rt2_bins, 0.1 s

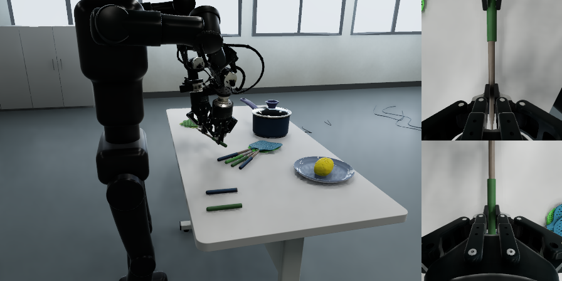R 344 -10 53, -1 26 -97, 95 31 7, 13. L 305 105 58, 11 -13 -99, -95 -31 -6, 8. Camera 69 -1220 509, 18 92 -35, 98 -19 0

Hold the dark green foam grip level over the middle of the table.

0 128 128 128 128 128 128 255 128 128 128 128 128 128 255
